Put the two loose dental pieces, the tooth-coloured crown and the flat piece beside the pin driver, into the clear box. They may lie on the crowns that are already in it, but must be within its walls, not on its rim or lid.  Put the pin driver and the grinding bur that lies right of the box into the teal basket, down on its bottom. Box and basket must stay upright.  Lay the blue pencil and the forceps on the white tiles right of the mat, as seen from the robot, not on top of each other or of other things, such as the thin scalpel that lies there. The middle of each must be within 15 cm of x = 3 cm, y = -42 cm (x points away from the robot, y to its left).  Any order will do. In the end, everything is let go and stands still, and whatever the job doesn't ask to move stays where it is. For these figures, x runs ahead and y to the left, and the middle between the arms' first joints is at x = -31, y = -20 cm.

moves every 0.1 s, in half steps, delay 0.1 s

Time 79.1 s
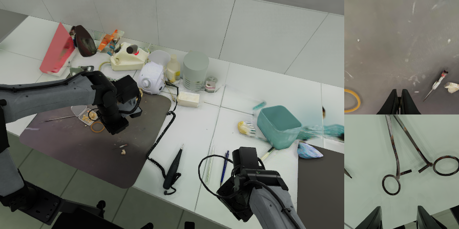C561 R542667268497600495567498426033 L448664328495600496564500423006

R455442538525466507493 L450414545525500494500
R464456528518474506493 L457440538521502498500
R463456531520474507500 L448460537522502500500
R458454533523472508500 L434476539523504503500
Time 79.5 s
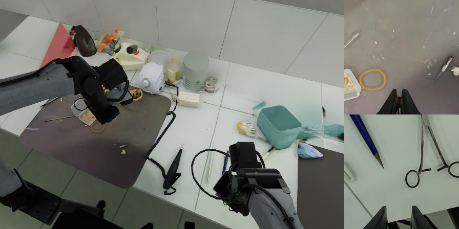C561 R538662272497600502576503435023 L443653333498600504565504424006

R450452536524466511500 L415484545526502504500
R458454535524472510500 L431484536522502506500
R455456537524472511500 L432490533520504507500
R453456537526470511500 L429500537520504507500
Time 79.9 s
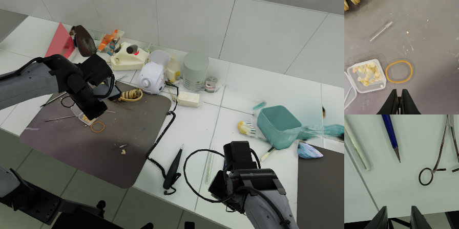C561 R534660274495600506583508445023 L432652338496599513566512426006

R447454540527466512500 L413504541521504508500
R456456534524472510500 L430498530517504508500
R452456536526470511500 L445518519505506511500
R446454541529466512500 L454542515497506512500
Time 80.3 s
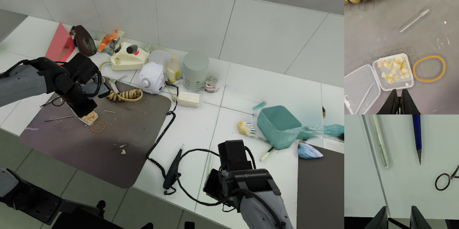C561 R530659276491599511589513457023 L422655344493598519566519427006

R444454537527464512500 L455554512491504515500
R438456537527458512500 L461574499482504519500
R429456543532452515500 L472584490477504518500
R441458536527462512500 L482560493484504513500
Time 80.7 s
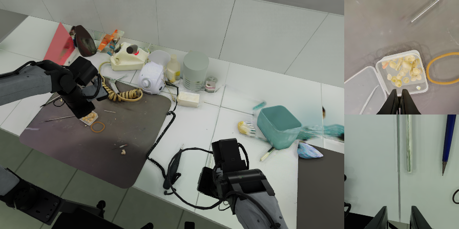C561 R524658281486597519595519474023 L417664345487598513564518425006

R439460530525460513500 L485532495492504508500
R434462534525456513500 L488506503
R423464539528448514500 L488502503
R419466539528444514500 L488502503
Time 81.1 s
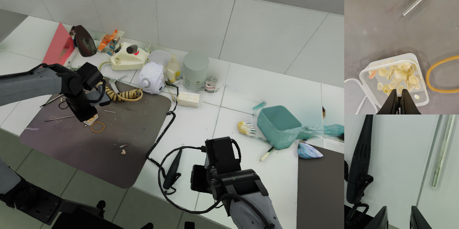C561 R517656285478594525597524494023 L416669344484598507562516423006

R417466540530444515500 L490502502
R417466540530442515500 L490502502
R416464538530442515500 L490502502
R415464536529442516500 L490502502
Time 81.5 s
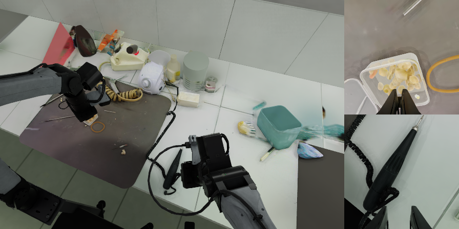C561 R508656290467590529594527521023 L416669344484598507562516423006

R415462534530440515500 L490502502
R413462535530440515500 L492500501
R413462535530440515500 L494498502
R413462535530440515500 L496498502
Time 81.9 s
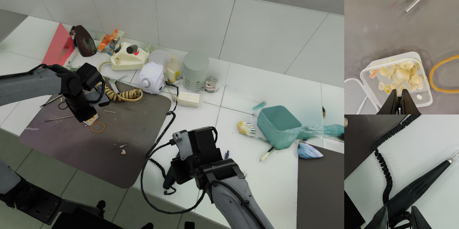C561 R499656296456585529584527548023 L415670344483598507562516423006

R412460533531440517500
R412458533531440517500
R411458531531440517500 L501496502
R411458531534438518500 L501496502
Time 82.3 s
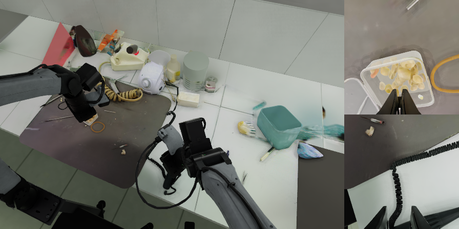C561 R490656301446580526568523570023 L414670344483598507562516423006

R410458529534438518500 L501496502
R411458527532438519500 L501496502
R411458525532438519500 L501496502
R414460522532438519500 L501496502
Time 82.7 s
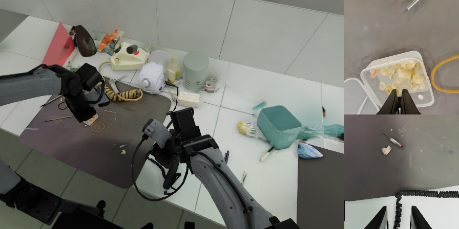C561 R480656307436575520545515588023 L414670344483598507562516423006

R413464520530438520500 L501496502
R415464519529440518500 L501496502
R413466520530440520500 L501496502
R412466518530438520500 L501496502
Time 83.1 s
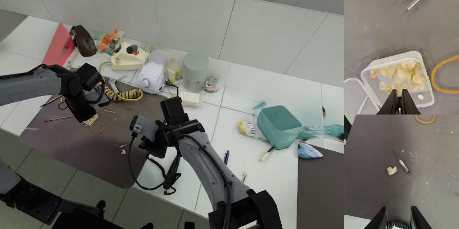C561 R471656312430570510520506598023 L414670344483598507562516423006

R414472517530438520500 L501496502
R414478517531438522500 L501496502
R417494515526440521500
R422506511521444519500
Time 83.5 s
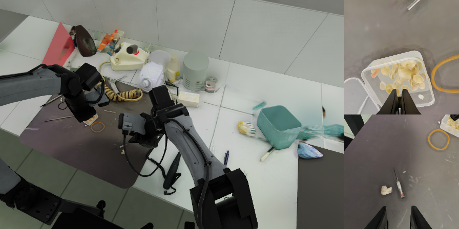C561 R461657317426567496493497600023 L414670344483598507562516423006

R435506506519454518500
R451504497513470516500
R464498491508480514500
R471494488501488513500
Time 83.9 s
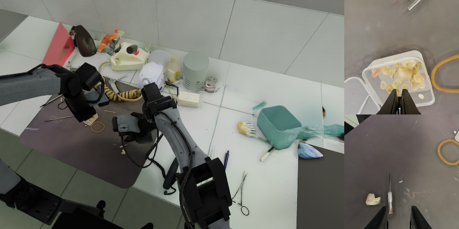C561 R456664319426566486475492596023 L414670344483598507562517423006

R471494488498490512500
R472496486496492510500
R473494488495492509500
R473490488495492509500
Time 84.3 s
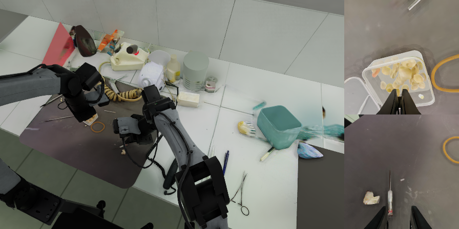C561 R455668319427566484473492596023 L414670344483598507562517423006

R474484489498494510500
R474478489500494511500
R478474490499496509500
R484476494501498508500
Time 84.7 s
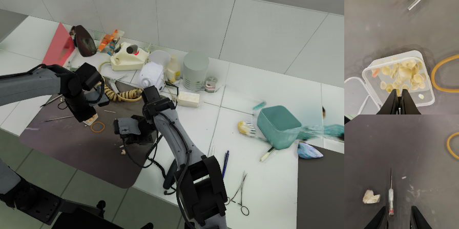C561 R455670319427566483472494596023 L414670344483598507562517423006

R485476495501498508500
R485476491499498507500
R487474490499498507500
R487474490499498507500
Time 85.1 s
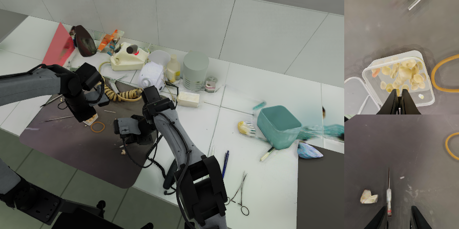C561 R455670319427566484472493596023 L414670344483598507562517423006

R487474490499498507500
R485472491499498507500
R485472491499498507500
R485472491499498507500
R486472493499498507500
R486472493499498507500
R488474492499498507500
R488474492501498506500
R488474492501498506500
R488476492
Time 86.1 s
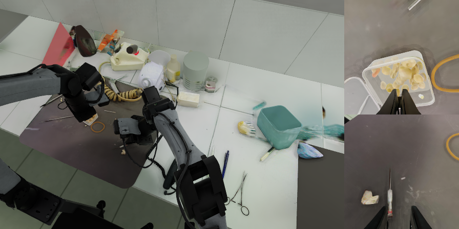C561 R455670319427566483472493596023 L414670344483598507562517423006

R487472495501498506500
R487472495501498506500
R487470495501498506500
R487470495501498506500
R487470495501498506500
R487470495501498506500
R487470495501498506500
R488472498502498506500
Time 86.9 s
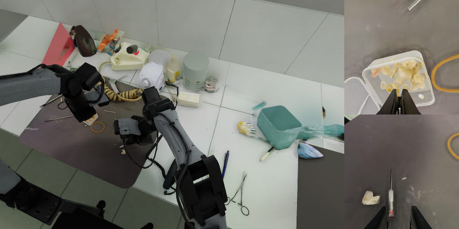C561 R455670319426565483472494596023 L414670344483598507562517423006

R489474500
R492476501
R493476505
R495476504
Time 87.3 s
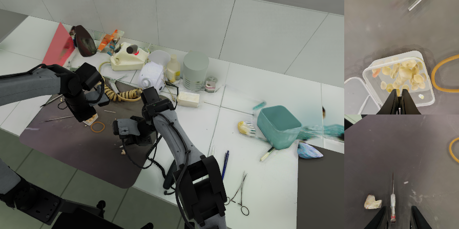C561 R454670318426564482471494596023 L414670344483598508562517423006

R495476504
R494480501
R494484496503502501500
R496490491
R498496486498504501500
R501506487
R502512488495502498500
